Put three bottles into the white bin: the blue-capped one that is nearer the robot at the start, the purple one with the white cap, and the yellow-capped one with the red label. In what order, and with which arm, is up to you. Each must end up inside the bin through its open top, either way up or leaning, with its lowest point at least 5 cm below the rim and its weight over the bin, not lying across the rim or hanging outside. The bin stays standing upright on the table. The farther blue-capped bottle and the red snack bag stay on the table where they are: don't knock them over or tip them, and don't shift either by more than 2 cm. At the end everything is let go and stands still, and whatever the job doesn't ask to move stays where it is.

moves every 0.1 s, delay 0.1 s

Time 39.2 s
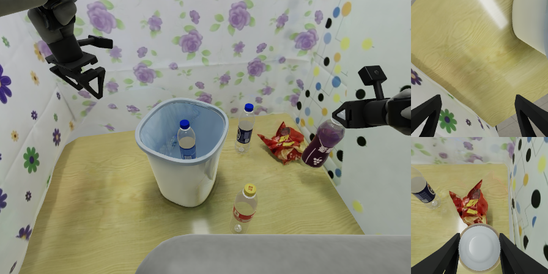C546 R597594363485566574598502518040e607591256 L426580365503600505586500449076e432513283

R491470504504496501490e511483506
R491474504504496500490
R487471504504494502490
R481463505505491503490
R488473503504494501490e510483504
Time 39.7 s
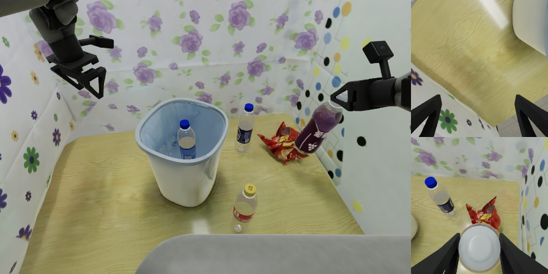C546 R589580365474560576596504529040e611586260 L426580365503600504586500449076e432513283

R486476502504494501490e511482502
R482474504504493502490 L500498501
R476469505505491504490
R483475504504493503490
R482478503504493502490e509482502
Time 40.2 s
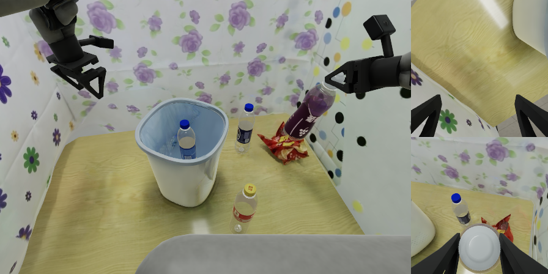C546 R581568366463554576591506541040e614579264 L426580366503600504586500449076e432513284

R475477503504491503490e509480503
R471472503505490503490
R481479502504493503490 Le504494501
R480481502504493503490 Le504494501
R473480502504492503490 L501496501
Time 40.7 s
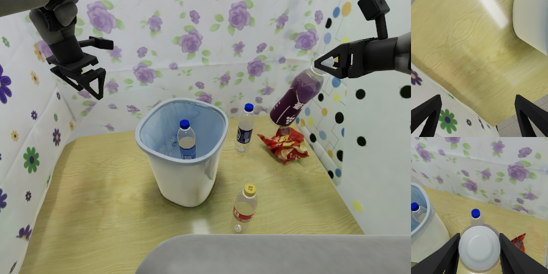C546 R570559367450547573584508553040e616573267 L426581365503600504586500449076e433513284

R467474502505490503490 L501497501
R479479502504494503490
R478481501503494503490
R471481501503492503490e499488511
R465476500505491504490e498486514
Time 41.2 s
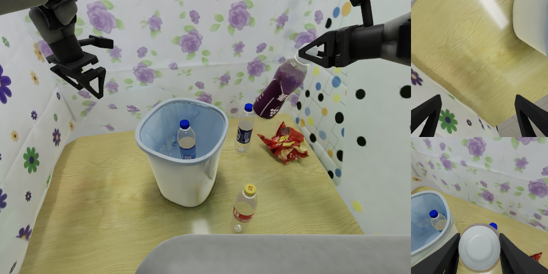C546 R557552368439542567576509564040e616569272 L426580366503600505586500449076e433512284

R479481500504494502490
R478485499502495502490
R470483499502493502490
R463479499504492503490
R478481501504495502490
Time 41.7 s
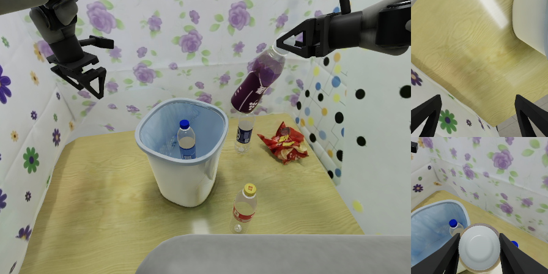C546 R542546367429538560567510573040e614565278 L426580365503600504586500449076e433512284

R480486500503497501490
R480488500502497501490 L500498500
R477487498502496501490
R482486499503497500490
R487489501503498500490
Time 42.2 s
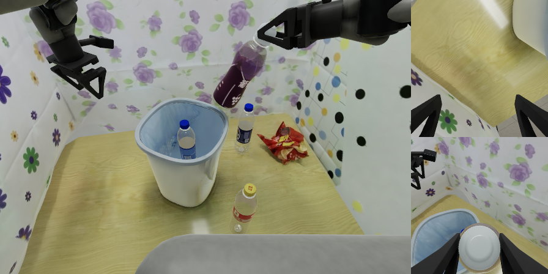C546 R532542366424535555561510578040e611563283 L426580365503600504586500449076e433512284

R489491501
R491492500
R491492500502499501490
R491493499
R491493499
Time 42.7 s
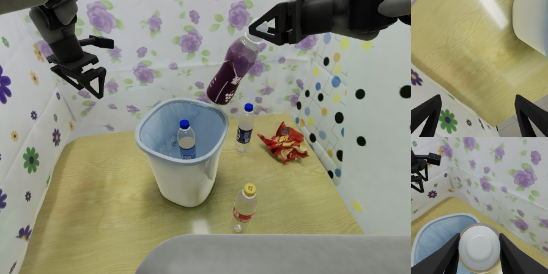C546 R527540366423534554560508580040e609562286 L426580365503600504586500449076e433512284

R492492500501498500490 Le504495501
R494494500 Le504495501
R497495500 L500496502
R498496499 L500496502
R498496500
